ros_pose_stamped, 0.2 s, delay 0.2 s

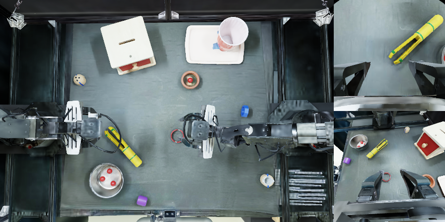R -2 -39 145, 6 79 -61, 100 -9 -1, 48. L 6 232 132, 1 -41 -91, -100 -1 0, 63. Camera 3 -6 849, 8 1 -100, 0 -100 -1
right_pose: {position: {x: -0.0018, y: -0.0393, z: 0.1452}, orientation: {x: -0.663, y: -0.606, z: -0.322, w: 0.300}}
right_gripper: {position: 0.0483}
left_pose: {position: {x: 0.0061, y: 0.2322, z: 0.1318}, orientation: {x: 0.695, y: -0.687, z: 0.151, w: 0.149}}
left_gripper: {position: 0.0626}

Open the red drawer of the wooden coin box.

right_pose: {position: {x: 0.0365, y: -0.0079, z: 0.1347}, orientation: {x: -0.724, y: -0.551, z: -0.338, w: 0.239}}
left_pose: {position: {x: 0.0059, y: 0.2321, z: 0.1317}, orientation: {x: 0.695, y: -0.687, z: 0.150, w: 0.149}}
